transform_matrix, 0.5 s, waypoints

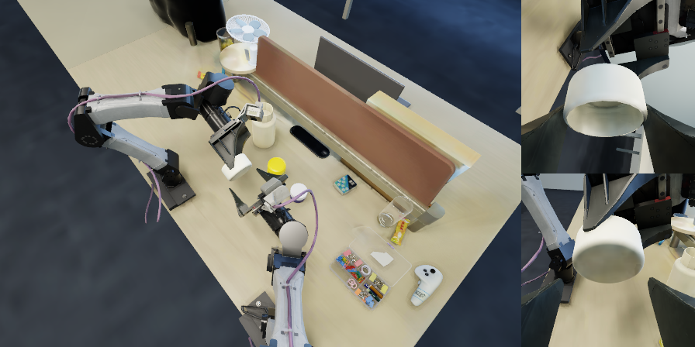R 141 8 289, -2 97 25, 100 1 7, 86. L 143 60 302, 1 -96 -27, -33 -26 91, 73. Camera -23 -273 877, 30 41 -86, 79 -61 -1
right matrix: -0.070 0.997 -0.024 0.141 -0.248 0.006 0.969 0.008 0.966 0.074 0.247 0.289; gripper: 0.086
left matrix: 0.944 -0.330 0.005 0.143 -0.085 -0.259 -0.962 0.060 0.319 0.908 -0.273 0.302; gripper: 0.073

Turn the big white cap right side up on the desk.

right matrix: -0.071 0.997 -0.003 0.143 -0.249 -0.014 0.968 0.049 0.966 0.069 0.250 0.299; gripper: 0.087
left matrix: 0.944 -0.329 0.006 0.143 -0.085 -0.260 -0.962 0.060 0.318 0.908 -0.274 0.302; gripper: 0.031
